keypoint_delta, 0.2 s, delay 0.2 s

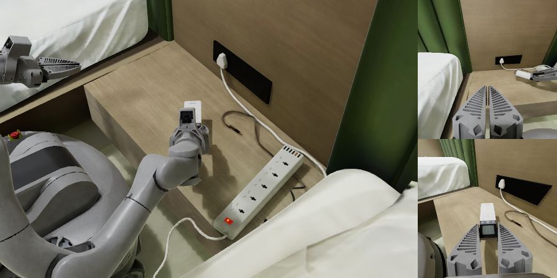R -43 1049 957, 2 57 82, 100 -5 1, 53. L -382 948 1108, 77 39 51, 54 2 -84, 6. Camera 1125, 0 75 66, 100 0 0

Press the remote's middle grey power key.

R468492529528486506446487511 L542502494500506494508506485
